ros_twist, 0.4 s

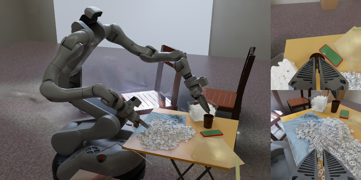R 406 -146 66, 41 58 -71, 82 -58 0, 20. L 737 103 117, 57 -9 -82, -16 -99 0, 10. Base. Camera 882 -1600 854, -33 88 -34, 94 35 0

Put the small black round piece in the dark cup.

right_twist: {linear: {x: 0.000, y: 0.000, z: 0.000}, angular: {x: 0.00, y: 0.00, z: 0.00}}
right_gripper: {position: 0.020}
left_twist: {linear: {x: 0.036, y: -0.018, z: -0.015}, angular: {x: 0.00, y: 0.20, z: -0.01}}
left_gripper: {position: 0.007}
cmd_vel: {linear: {x: 0.000, y: 0.000}, angular: {z: 0.000}}
